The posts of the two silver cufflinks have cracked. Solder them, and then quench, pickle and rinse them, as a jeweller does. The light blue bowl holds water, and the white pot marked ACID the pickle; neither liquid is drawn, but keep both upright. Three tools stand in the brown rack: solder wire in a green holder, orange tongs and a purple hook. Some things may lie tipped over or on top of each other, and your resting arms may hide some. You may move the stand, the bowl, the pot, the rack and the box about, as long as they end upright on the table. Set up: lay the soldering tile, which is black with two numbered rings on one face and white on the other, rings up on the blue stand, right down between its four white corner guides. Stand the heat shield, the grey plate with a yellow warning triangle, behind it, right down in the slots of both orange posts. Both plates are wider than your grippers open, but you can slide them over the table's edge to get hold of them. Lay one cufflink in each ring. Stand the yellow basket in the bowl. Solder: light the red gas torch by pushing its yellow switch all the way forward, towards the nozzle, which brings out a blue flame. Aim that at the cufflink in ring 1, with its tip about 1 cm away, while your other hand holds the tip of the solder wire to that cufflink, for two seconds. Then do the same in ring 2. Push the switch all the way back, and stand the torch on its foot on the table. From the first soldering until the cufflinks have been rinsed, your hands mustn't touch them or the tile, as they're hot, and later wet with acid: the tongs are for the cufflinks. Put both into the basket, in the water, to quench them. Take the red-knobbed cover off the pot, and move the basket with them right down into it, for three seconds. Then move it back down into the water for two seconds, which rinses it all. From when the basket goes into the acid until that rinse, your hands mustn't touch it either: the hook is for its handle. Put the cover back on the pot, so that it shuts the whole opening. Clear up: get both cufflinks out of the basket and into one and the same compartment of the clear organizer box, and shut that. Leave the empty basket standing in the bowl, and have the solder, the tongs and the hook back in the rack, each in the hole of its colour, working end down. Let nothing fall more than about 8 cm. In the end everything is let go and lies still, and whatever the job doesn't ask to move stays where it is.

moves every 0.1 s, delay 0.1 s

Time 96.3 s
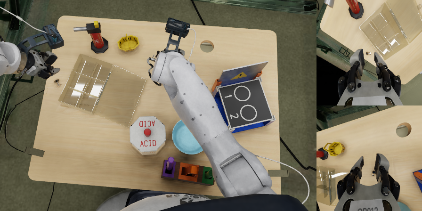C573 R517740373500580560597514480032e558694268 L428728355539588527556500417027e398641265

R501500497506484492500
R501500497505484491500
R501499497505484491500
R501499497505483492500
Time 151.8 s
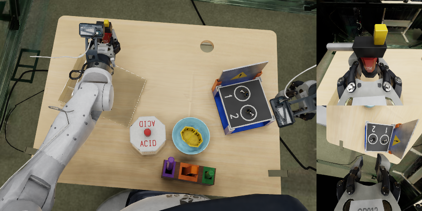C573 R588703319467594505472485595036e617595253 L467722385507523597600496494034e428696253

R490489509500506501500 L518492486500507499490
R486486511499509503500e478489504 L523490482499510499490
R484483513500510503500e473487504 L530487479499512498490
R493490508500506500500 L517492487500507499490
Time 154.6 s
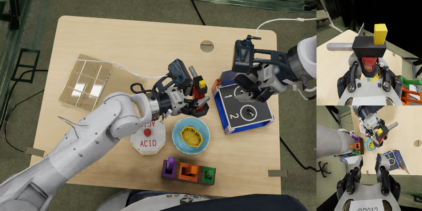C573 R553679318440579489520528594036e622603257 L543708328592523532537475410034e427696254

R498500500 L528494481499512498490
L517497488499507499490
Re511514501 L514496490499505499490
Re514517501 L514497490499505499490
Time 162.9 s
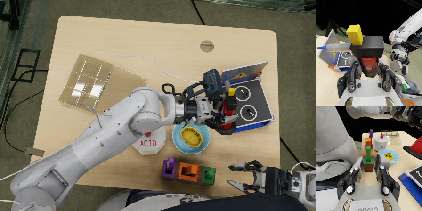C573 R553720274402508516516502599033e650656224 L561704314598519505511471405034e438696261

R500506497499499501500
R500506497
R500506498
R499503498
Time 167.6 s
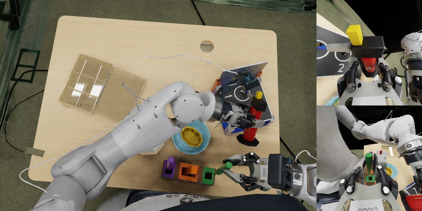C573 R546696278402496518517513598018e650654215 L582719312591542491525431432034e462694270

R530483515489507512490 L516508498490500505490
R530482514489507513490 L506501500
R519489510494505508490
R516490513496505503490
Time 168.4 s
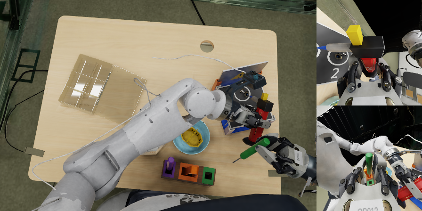C573 R565682291410480538529538588018e649652207 L586722311588545487529426440034e468692272

R513481527499509495490
R508487516501506496490
R507486517502505496490
R509484525500508494490
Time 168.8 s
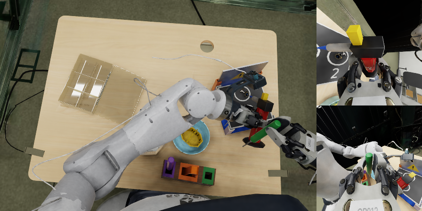C573 R570677301413486548540538583018e649650204 L586722311588545487529425440034e468692272

R511479529501509493490
R506485517502505496490
R507485518502505496490
R510484525500508494490
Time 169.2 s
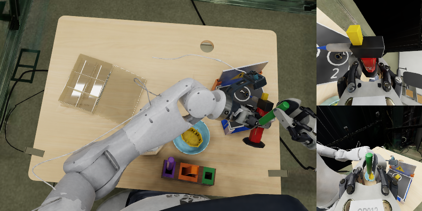C573 R573671310418492557551535579018e649650203 L586722311588545487529425440034e468692272

R511479529501509493490
R505485517501505496490
R505485517502504496490
R509484525501507494490
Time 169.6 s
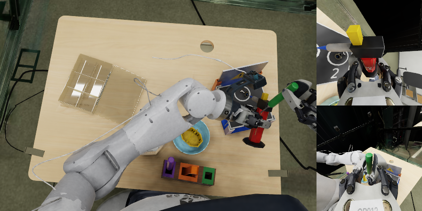C573 R577666320424499565561531573018e649650205 L586722311588545487529425440034e468692272

R511479530501509494490
R507485518501505496490
R507486518501505496490
R511484526500508494490
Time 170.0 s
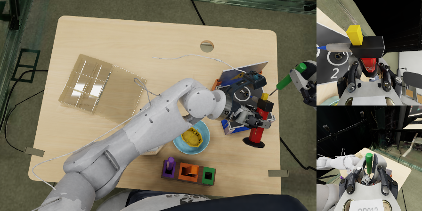C573 R581660329431504572570526566018e650651209 L586722311588545487529425440034e468692272

R511479530501509493490
R507484518501505496490
R508497518500506500490
R514507527498509502490
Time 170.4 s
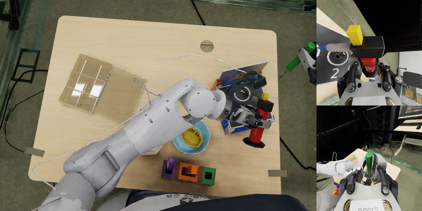C573 R585655339439508579578521558018e650651214 L586722311588545487529425440034e468692272

R512510526498508502490
R509521515498506505490
R506533506497503509490
R506542503495502510490
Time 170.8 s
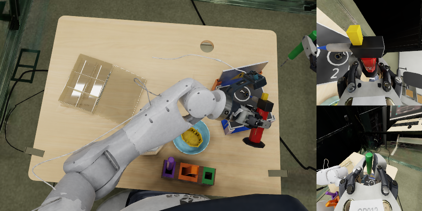C573 R589660347446506584582527550018e651651219 L586722311588545487529425440034e468692272

R504527502497502506490
R503527502497501506490
R504531502498501509490
R506541502496502510490
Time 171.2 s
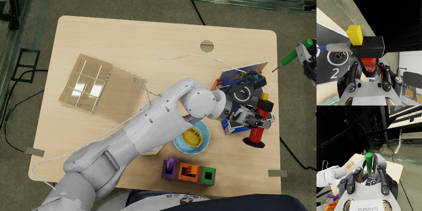C573 R591671348448502585579539548018e651652221 L586722311588545487529425440034e468692272

R504528501497502506490
R503527501497501506490
R504531502497501509490
R505541501496502510490
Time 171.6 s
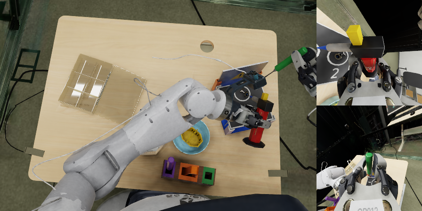C573 R593683349449499586575549545018e650654225 L586722311588545487529425440034e468692272

R504528500497502506490e498511507
R503528501497501506490e497514507
R505531502498502510490
R505538501497502510490 Le497498503
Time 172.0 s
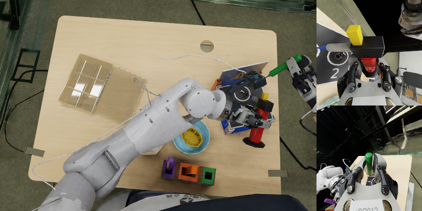C573 R594694350451495587569560541018e649658229 L586722311588545487529425440034e468692272

R503527501497501506490 Le497498503
R503522501497501505490 L498501501
R503519501499501505490 L499500501
R503521500498501504490
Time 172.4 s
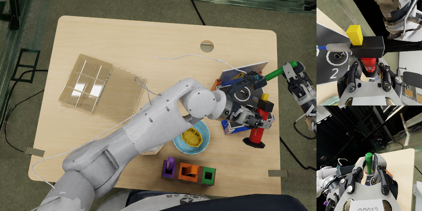C573 R596704351454493588563568538018e647663234 L586722311588545486529425440034e468691273

R502517500498501504490
R502512500499501503490
R501511500499500502490
R501509500499500502490
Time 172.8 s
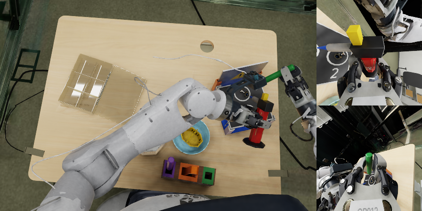C573 R596710351455492589559572537018e646666236 L586722311588545486529425440034e468691273

R501508500
R501508500499501502490
R501508500
R500507499500500502490
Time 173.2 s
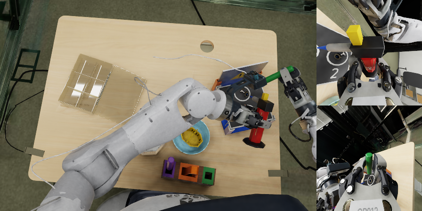C573 R597713351456492589558574535018e645667237 L586722311588545486529425440034e468691273

R501504499
R500502499
hold
hold
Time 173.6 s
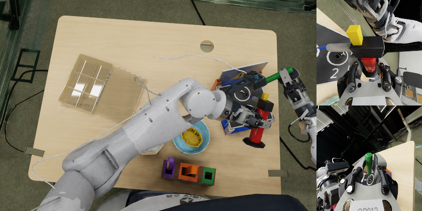C573 R597714351456491589557574536018e645668238 L586722311588545486529425440034e468691273

R496504498 L499504502
R494507497 L498507504501500500490
R492509497 L498508504
R495507498 L499506502
R497505499 L500506502501501501490
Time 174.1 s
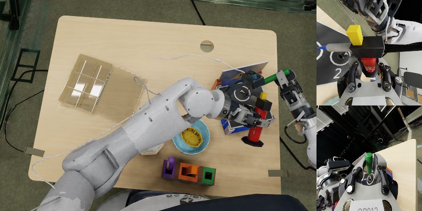C573 R595716350456490589556574536018e644669239 L586724312588545487529426440034e468691273

R498504499 L500506502
R497503499 L499507503
R497504499 L499507503500500501490
R498503499 L500505502
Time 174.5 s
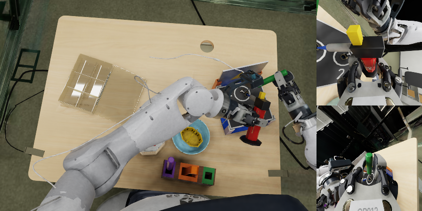C573 R594717350456490589556574536018e644670239 L585726314588546487529426439034e468691273

R499502499 L501502500
hold
hold
hold
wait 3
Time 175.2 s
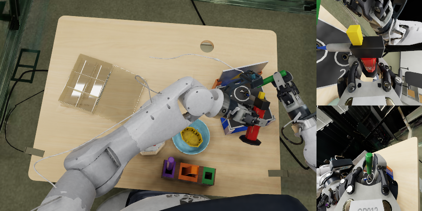C573 R594718350456491589557574536018e644670239 L585727314587547487530427439034e469691273

hold
hold
hold
hold
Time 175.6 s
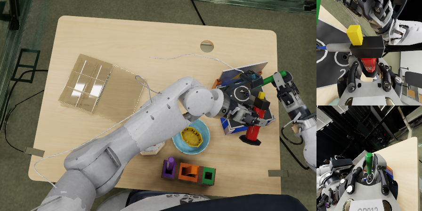C573 R594718350456491589557574536018e644670239 L586727314587547487530427439034e469691273

hold
hold
hold
hold
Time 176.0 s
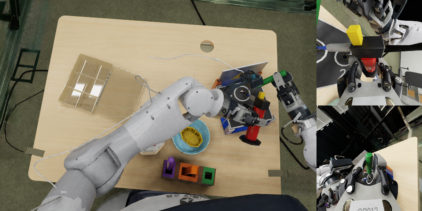C573 R594718350456491589557574536018e644670239 L586727314587547487530427439034e469691273

hold
hold
hold
hold
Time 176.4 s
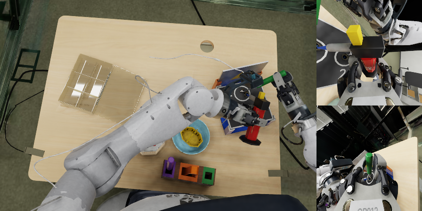C573 R594718350456491589557574536018e644670239 L586727314587547487530427439034e469691273

hold
hold
hold
hold
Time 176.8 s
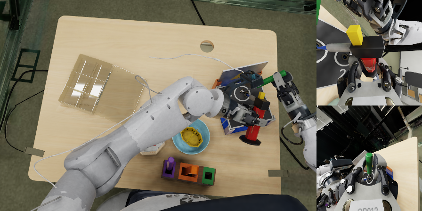C573 R594718350456491589557574536018e644670239 L586727314587547487530427439034e469691273

hold
hold
hold
hold
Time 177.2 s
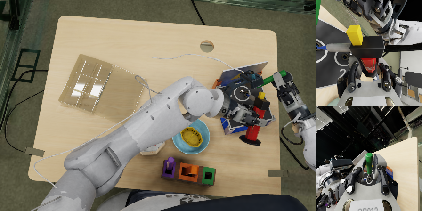C573 R594718350456491589557574536018e644670239 L586727314587547487530427439034e469691273

hold
hold
R506491501 L502494489
R512483503 L505489477
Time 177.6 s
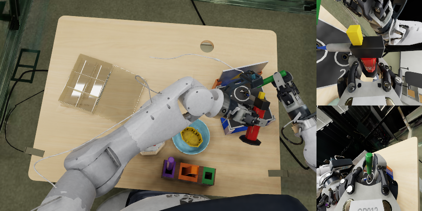C573 R594718350456491589557575535018e644669239 L586727313587547487530427439034e469691273

R515483490 L507492467
R513488476 L507498464
R509496479 L504501475
R506500479 L502505487
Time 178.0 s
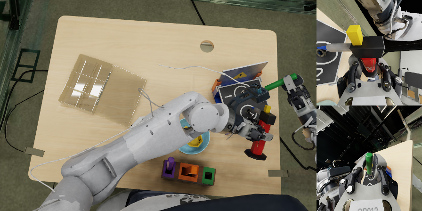C573 R599713345456491589557574536018e647665233 L588725302587547487530427439034e466695269

R505499477 L501509495
R507502478 L500511495
R504501485 L500508496
R500505490 L500503498
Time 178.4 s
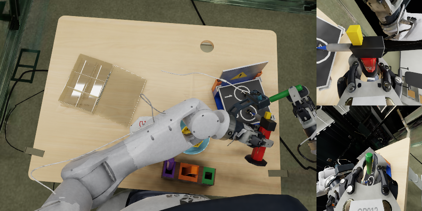C573 R602713336456491589557574536018e649662228 L589728299587547487530427439034e466696267

R497507493
R495508494
R495507496
R497506497
